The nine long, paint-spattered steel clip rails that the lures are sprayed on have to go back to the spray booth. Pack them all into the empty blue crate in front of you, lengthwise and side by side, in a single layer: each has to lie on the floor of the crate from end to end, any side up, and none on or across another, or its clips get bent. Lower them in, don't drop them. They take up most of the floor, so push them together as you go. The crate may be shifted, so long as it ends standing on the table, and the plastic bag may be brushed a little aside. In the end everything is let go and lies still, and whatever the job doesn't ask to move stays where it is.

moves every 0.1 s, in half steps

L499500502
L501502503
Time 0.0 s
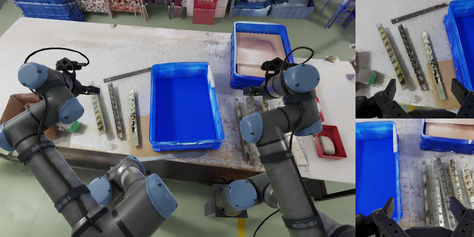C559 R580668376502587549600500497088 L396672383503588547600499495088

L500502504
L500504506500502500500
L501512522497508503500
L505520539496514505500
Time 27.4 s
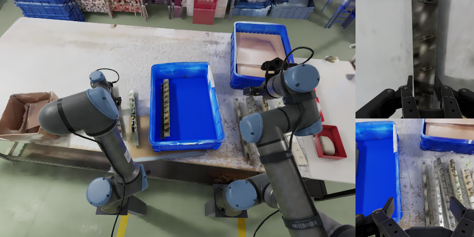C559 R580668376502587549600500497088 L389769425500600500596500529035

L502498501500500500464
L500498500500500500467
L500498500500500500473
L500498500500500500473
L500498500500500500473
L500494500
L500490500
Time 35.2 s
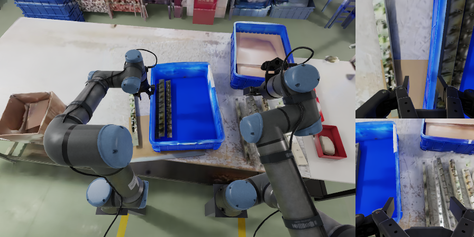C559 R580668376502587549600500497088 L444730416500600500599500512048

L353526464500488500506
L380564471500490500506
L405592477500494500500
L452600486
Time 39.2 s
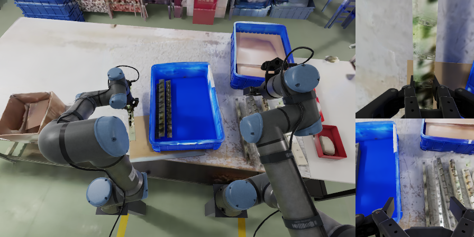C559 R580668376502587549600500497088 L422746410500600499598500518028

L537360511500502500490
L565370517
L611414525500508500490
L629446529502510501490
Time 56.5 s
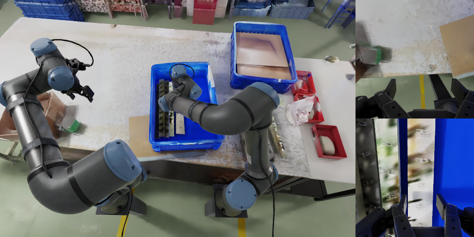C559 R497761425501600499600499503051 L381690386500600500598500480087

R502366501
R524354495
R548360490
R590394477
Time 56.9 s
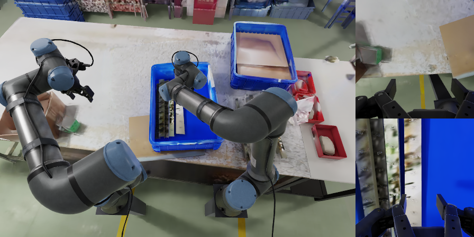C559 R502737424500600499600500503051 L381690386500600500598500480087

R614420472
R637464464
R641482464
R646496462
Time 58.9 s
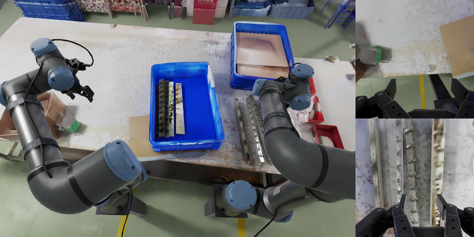C559 R630731391500600499600500503051 L381690386500600500598500480087

R616564473
R569580481
R535578489
R503554497
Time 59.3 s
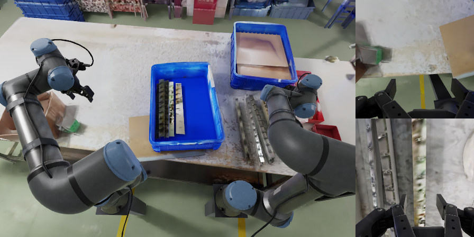C559 R642744388500600500600500503051 L381690386500600500598500480087

R503532499
R500508500
R501504498
hold
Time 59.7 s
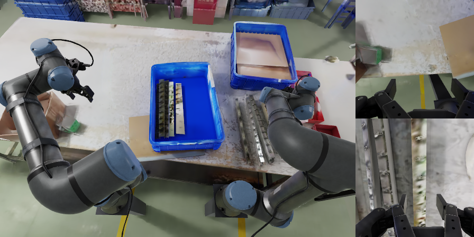C559 R642747388500600499600500503051 L381690386500600500598500480087

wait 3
R500520500
R499540502
R500560500
R500564500
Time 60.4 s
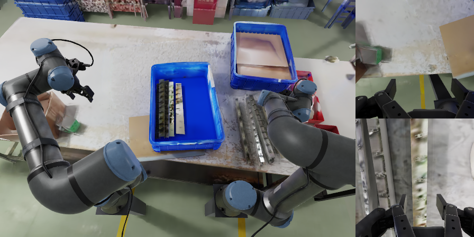C559 R643752388500600500600500503051 L381690386500600500598500480087

R498564499
R500560500
R500552500
R499546502
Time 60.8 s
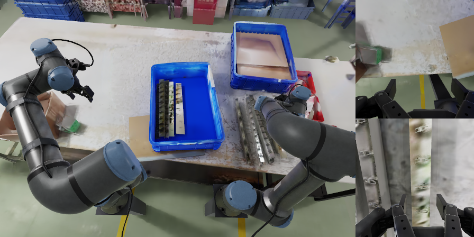C559 R643764388500600500600500503051 L381690386500600500598500480087

R498532499
R498520499
R500508500502498501484
R499504502502498501484
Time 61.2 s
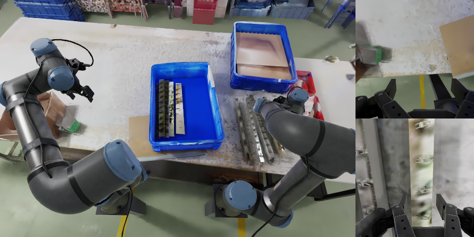C559 R643767388500600500600500504043 L381690386500600500598500480087

R499500502500500500460
R498500499500500500464
R498500499500500500466
R499500502500500500472
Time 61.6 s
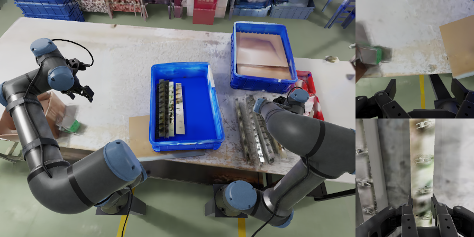C559 R642767388500600500600500504029 L381690386500600500598500480087

R499500502500500500472
R499500502500500500472
hold
hold
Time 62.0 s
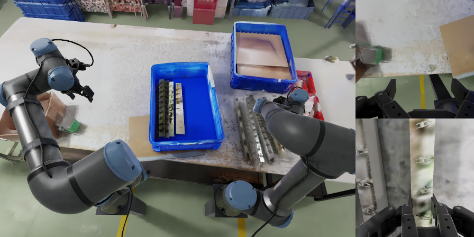C559 R643767388500600500600500504029 L381690386500600500598500480087

R500496500
R500492500
R500468500
R499444502
R500400504
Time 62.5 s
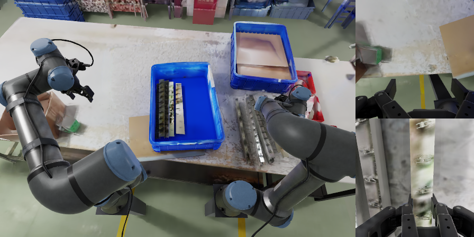C559 R642761388500600500600500504029 L381690386500600500598500480087

R499376502
R497352503
R494350504
R464358513
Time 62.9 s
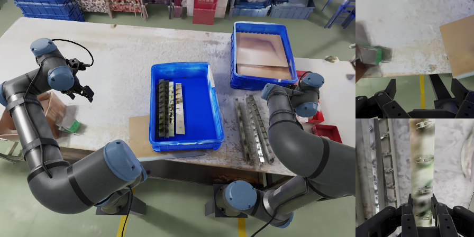C559 R642736388500600500600500504029 L381690386500600500598500480087

R438370519
R394412531
R375444538
R355480541
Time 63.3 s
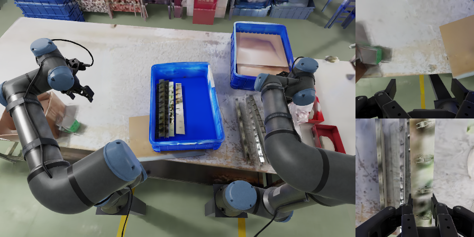C559 R623722394500600500600500504029 L381690386500600500598500480087

R355490539
R354498538
R355498541
R355498541
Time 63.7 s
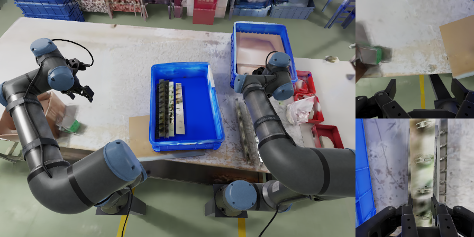C559 R597721401500600500600500504029 L381690386500600500598500480087

R355498541
R355498541
R355498541
R354498542
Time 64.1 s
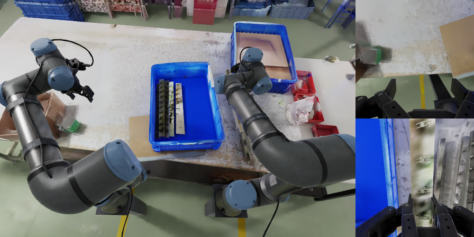C559 R574721407500600500600500504029 L381690386500600500598500480087

R355498541
R354498542
R353498540
R353500540
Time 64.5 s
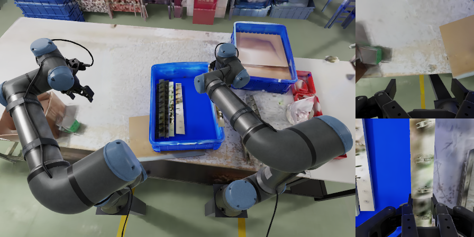C559 R545721416500600500600500504029 L381690386500600500598500480087

R353500540
R355500541
R354500542
R377514535
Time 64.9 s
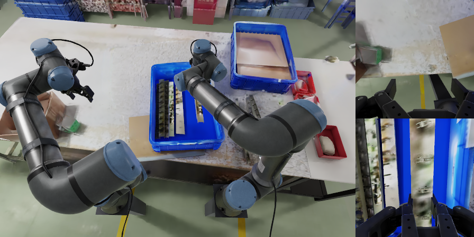C559 R519721423500600500600500504029 L381690386500600500598500480087

R397528528
R444534513
R473530508
R499518502
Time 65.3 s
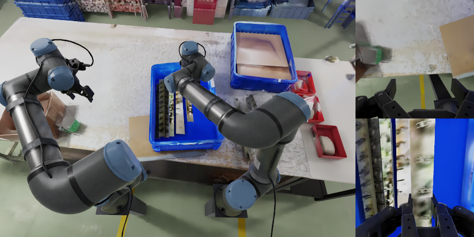C559 R509727425500600500600500504029 L381690386500600500598500480087

R499510502
hold
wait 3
R499518502
R499538502
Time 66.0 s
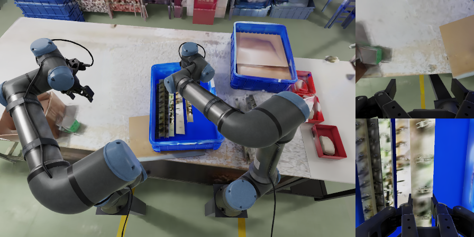C559 R509729426500600500600500504029 L381690386500600500598500480087

R500574500
R499594497498502499490
R499606497
R499600497
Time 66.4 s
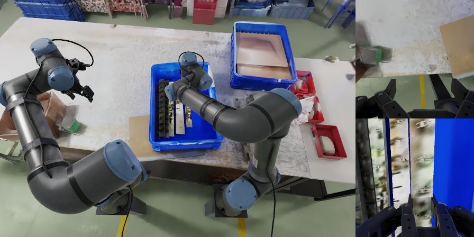C559 R509745426500600500600500503029 L381690386500600500598500480087

R501586498
R501572498
R500560500
R499558497
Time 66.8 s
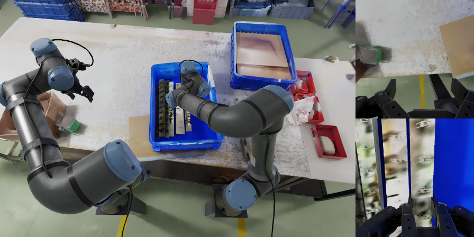C559 R509758426500600500600500503029 L381690386500600500598500480087

R494548498
R488540497
R477520499
R468510498
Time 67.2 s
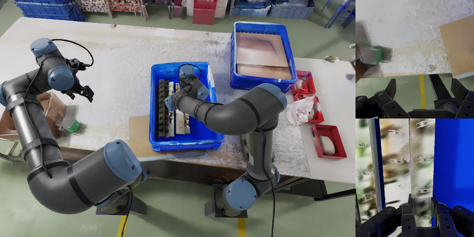C559 R506764426500600500600500503029 L381690386500600500598500480087

R470500498
R477502497
R488500497500500500514
R494500498500500500508
